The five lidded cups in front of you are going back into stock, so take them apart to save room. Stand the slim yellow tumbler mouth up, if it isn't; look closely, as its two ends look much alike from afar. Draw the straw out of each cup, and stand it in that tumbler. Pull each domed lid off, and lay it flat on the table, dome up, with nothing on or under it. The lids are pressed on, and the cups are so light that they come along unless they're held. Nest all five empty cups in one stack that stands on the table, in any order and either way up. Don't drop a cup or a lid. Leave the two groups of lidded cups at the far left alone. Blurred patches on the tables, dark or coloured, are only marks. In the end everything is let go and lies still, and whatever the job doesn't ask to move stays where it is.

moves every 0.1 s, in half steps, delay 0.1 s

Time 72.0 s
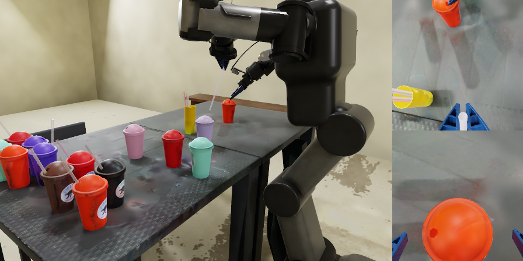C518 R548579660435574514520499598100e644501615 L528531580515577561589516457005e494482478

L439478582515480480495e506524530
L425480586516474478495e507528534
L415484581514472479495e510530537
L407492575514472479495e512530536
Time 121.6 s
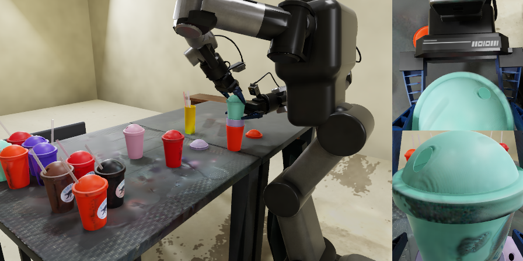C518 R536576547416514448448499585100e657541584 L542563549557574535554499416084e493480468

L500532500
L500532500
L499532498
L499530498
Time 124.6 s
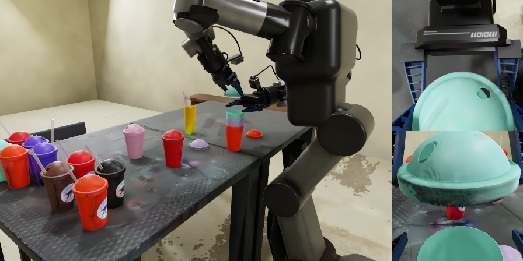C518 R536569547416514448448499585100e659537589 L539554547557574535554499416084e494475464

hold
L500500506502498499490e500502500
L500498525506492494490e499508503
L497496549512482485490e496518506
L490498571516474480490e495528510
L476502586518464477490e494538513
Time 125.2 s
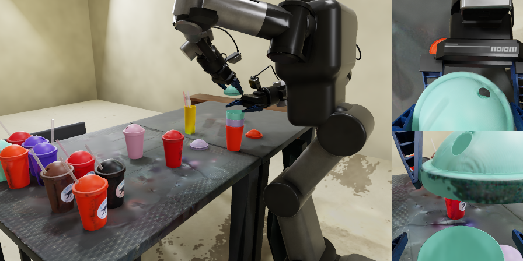C518 R536569547416514448447499585100e659537589 L539553555558568545561500421084e493478465

L452510596518454477490e494546513
L425522599518446479490e496552512
L399542588514440485490e497556511
L375568569504434488490e499560511
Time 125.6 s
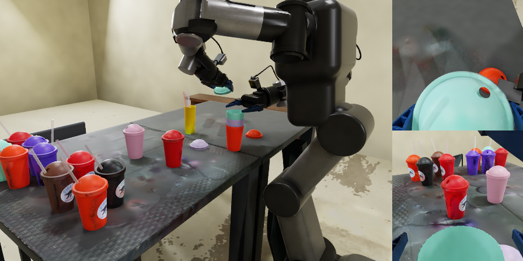C518 R536569547416514448447499585100e659537589 L527555575546551572584499446084e492487467

L358592543497432492490e503562508
L352614511490432495490e504562507
L358632478480434498490e508560504
L376640451474438498490e509554503
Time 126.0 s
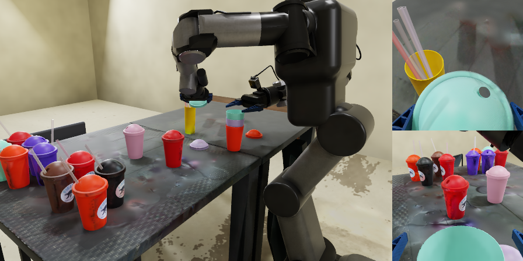C518 R536569547416514448447499585100e659537589 L497574583509552585600495493084e493499468

L400640428470448499490e511554501
L425632415469454496490e511550496
L446608419472464497490e510540499
L468580435478476497490e508528499
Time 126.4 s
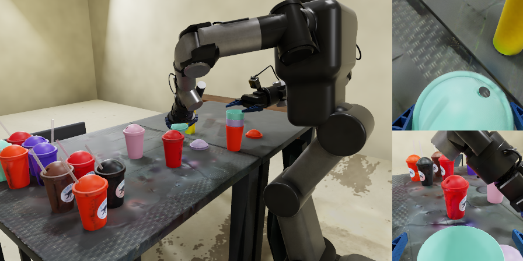C518 R536569547416514448447499585100e659537589 L477600569480569570595497530084e495508469

L484548459487486498490e506518500
L497522484494496500490e503508501
L503508495
hold
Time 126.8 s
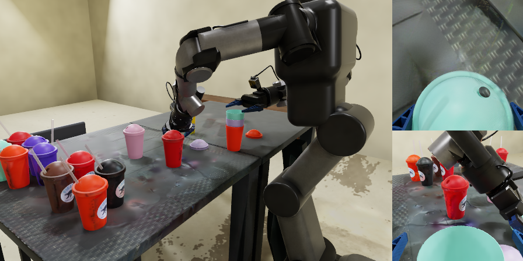C518 R536569547416514448447499585100e659537589 L473608562475574562592499538084e496511469

hold
hold
L501514497
L502526499
L503532501
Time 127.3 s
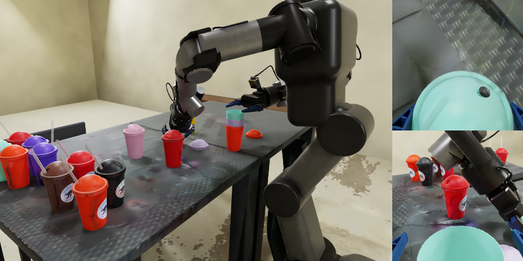C518 R536569547416514448447499585100e659537589 L473610562475574562592499539084e496512469

L503530501
L500518500
L500508500500500500517
L501502502500500500517
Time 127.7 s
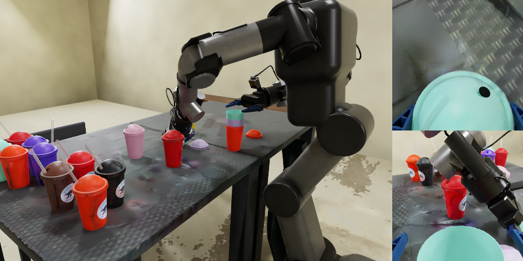C518 R536569547416514448447499585100e659537589 L473614562475575562592499539085e497516470

L503500501500500500515
hold
hold
hold
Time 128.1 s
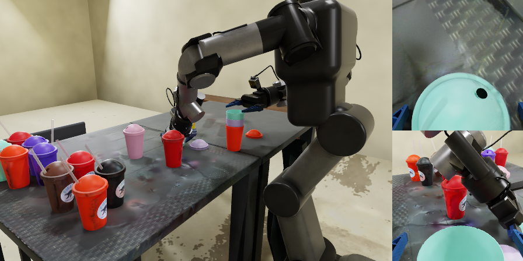C518 R536569547416514448447499585100e659537589 L474614562475574562592499539100e497515470

hold
L500472500
L500442500
L496410501
L496398501
L497410503
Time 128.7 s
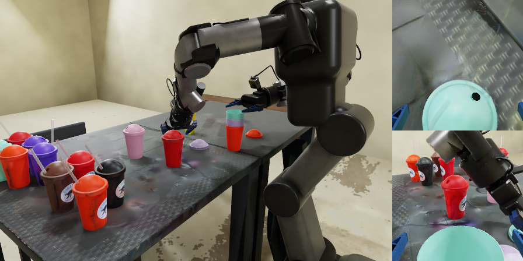C518 R536569547416514448447499585100e659537589 L474602562475575562592498539100e494507467

L496430501
L499466498
L497486499
hold
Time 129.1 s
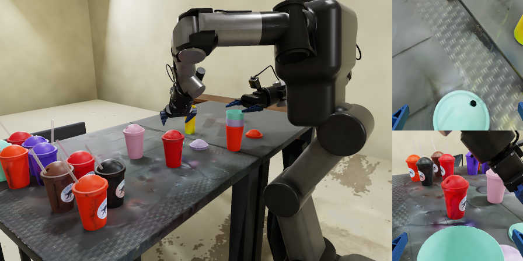C518 R536569547416514448447499585100e659537589 L474591562475574562592499539100e493497466

hold
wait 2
L494496496503500501500e500498494
L482488483507502502500e500494475
L468476462510506505500e499488448
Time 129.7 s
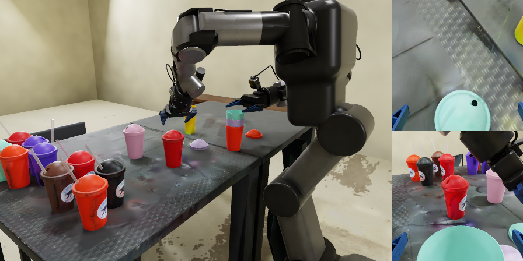C518 R536569547416514448447499585100e659537589 L473589561475573563592499538100e493496463

L460468437513508506500e503482425
L464462417515512506500e510474410
L475464394510516505500e518466401
L492472374503520503500e527460398
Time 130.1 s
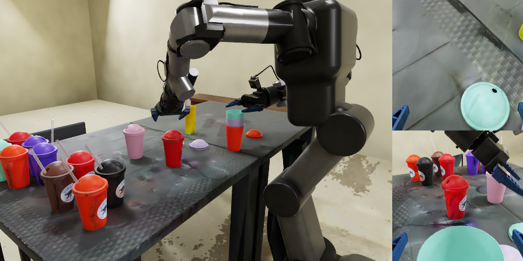C518 R536569547416514448447499585100e659537589 L466582548477566572595499530100e494492449

L512478363496520501500e537454403
L525488355489520499500e544452410
L537496357485522499500e546456422
L537500372484516497500e544460437
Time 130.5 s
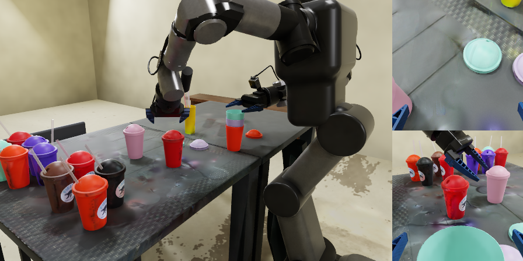C518 R536569547416514448447499585100e659537589 L469578520488568572599501515100e501483430

L534500400485512494500e536468456
L523500437490508495500e523480475
L508500474e509492491
L504500494
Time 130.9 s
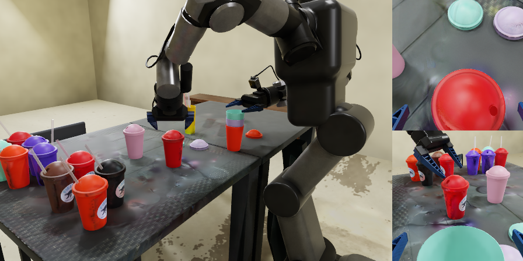C518 R536569547416514448447499585100e659537589 L475578503496575567600499508100e507477422

hold
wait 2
L504512505
L503522509
L502528512
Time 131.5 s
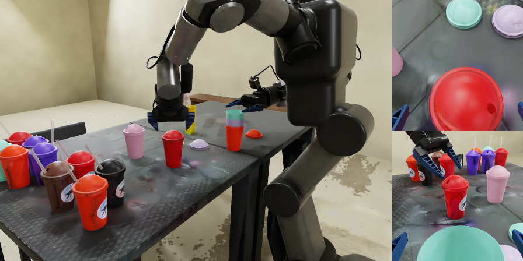C518 R536569547416514448447499585100e659537589 L476579503496575566600499507100e507478422

L500528513
L502528512
L502528512
L502528512
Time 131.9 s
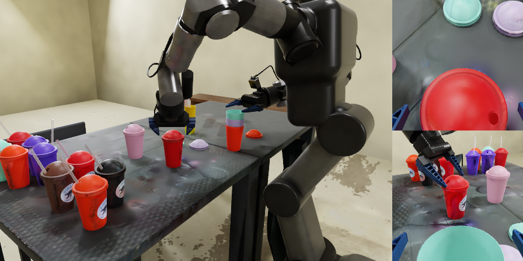C518 R536569547416514448447499585100e659537589 L476585505496575566600499507100e505481424

L503528514
L501516508500500500460
L499506503500500500460
L498500501501500502460
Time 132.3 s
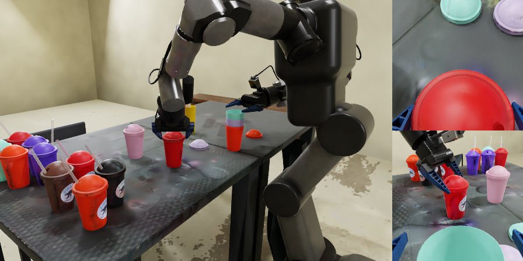C518 R536569547416514448447499585100e659537589 L476589507496575566600499507086e503485426

L501500502501500502460
L501502502500498500460
L500502500500498500460
L500468500
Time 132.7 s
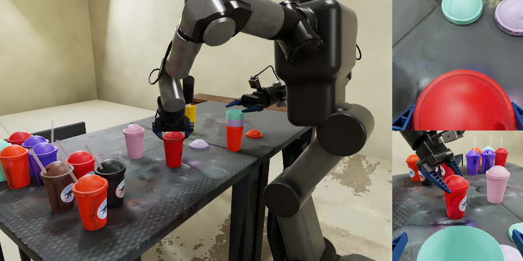C518 R536569547416514448447499585100e659537589 L476589507496575566600499508085e504484426

L500434500
L495400504
L497388503
L496382506
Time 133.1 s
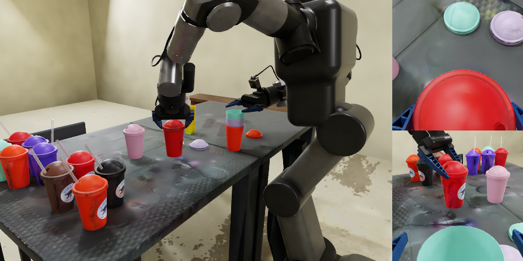C518 R536569547416514448447499585100e659537589 L477575506496575566600498509085e507476423

L497382505
L497382505
L496380506
L496398506
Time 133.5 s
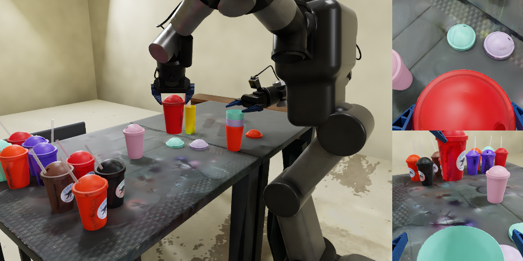C518 R536569547416514448447499585100e659537589 L477552506496575566600498509085e515468416

L496416506
L499456503
L496482501
hold
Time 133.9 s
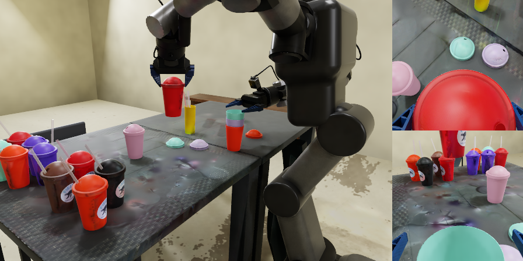C518 R536569547416514448447499585100e659537589 L477539507496575566600499508085e519466414

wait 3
L508500516500506500490e490502508
L538504557500518500490e469504527
L584510607499534498490e446506552
L629508641501548497490e429508578
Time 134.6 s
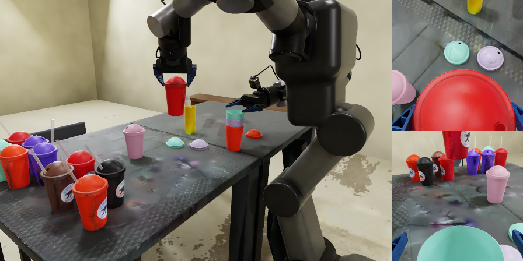C518 R536569547416514448447499585100e659537589 L481540514501575566600499500085e515467418

L662506646502556499490e425506599
L687504632500560500490e432504613
L697504605500560500490e444502618
L685502575503554501490e461500610
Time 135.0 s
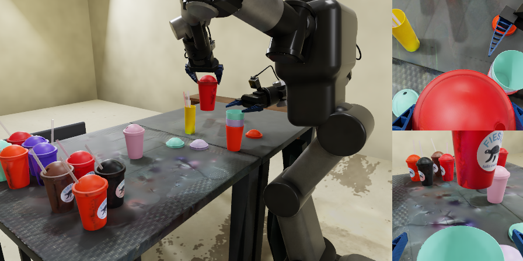C518 R536569547416514448447499585100e659537589 L515541541527575561593498462085e502468436

L651502543503544501490e477498590
L595502521501528502490e489498556
L539500508500510500490e496498525
L509500503
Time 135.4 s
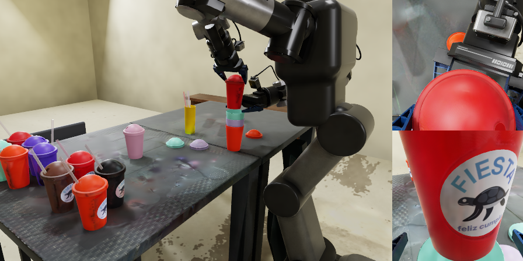C518 R536569547416514448447499585100e659537589 L540542549540575553580499440085e497468452

hold
hold
hold
L502512499
R497502499 L502524499
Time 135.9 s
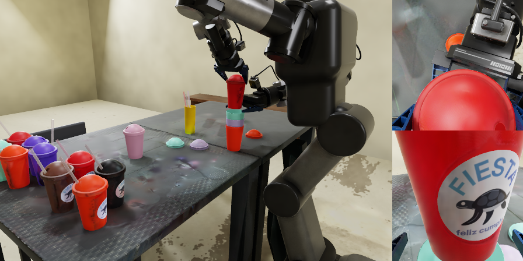C518 R536569547416514448447499585100e659537589 L540542549541574553580499440085e497468453

L501532497
R497502499 L503532497
L503532497
R497502499 L503532497
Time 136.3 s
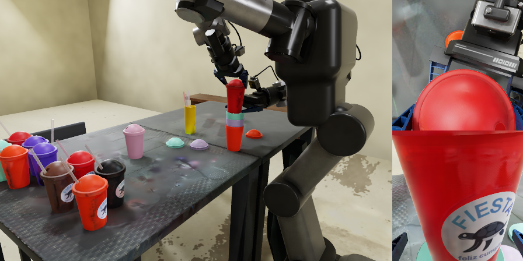C518 R535569547416514448447499585100e658537589 L540547549541574553580499440085e496470454

R497504497 L503532497
R499504496 L501532497
L502522499
L500522500
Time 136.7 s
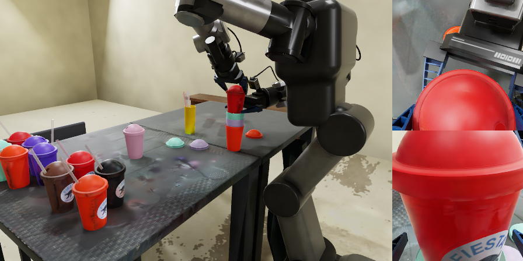C518 R535569546416514448447499585100e658538588 L541553549541574553580499440085e495472456

L500526500
L501532497
L501532497
L499532498
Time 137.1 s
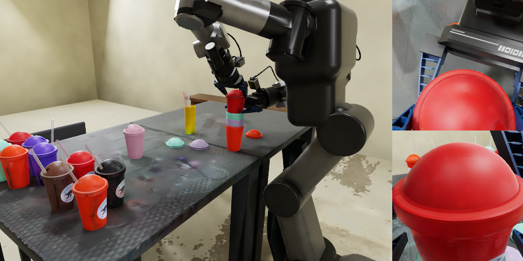C518 R535569546416514448447499585100e658538588 L541558549541574553580499440085e494474457

L499532498
L501532497
L501532497
L500520500
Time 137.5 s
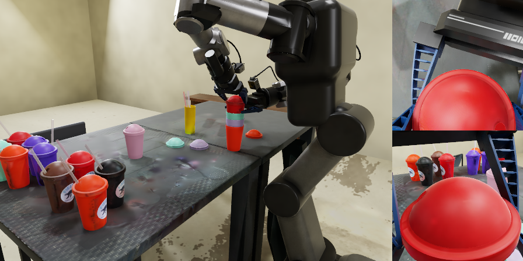C518 R535570546416514448447499585100e658538588 L541564549541574553580499440085e494477459

R500500500500500500460 L500508500
R500500500500500500460 Le499512496
R500500500500500500460 Le499512496
R500498500500500500460
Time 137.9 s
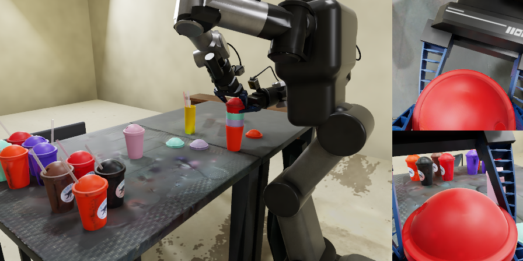C518 R535570546416514448448499585074e658538588 L541566549541574553580499440085e493478459

R500498500500500500460
R500498500500500500460
L500488500
L500476500
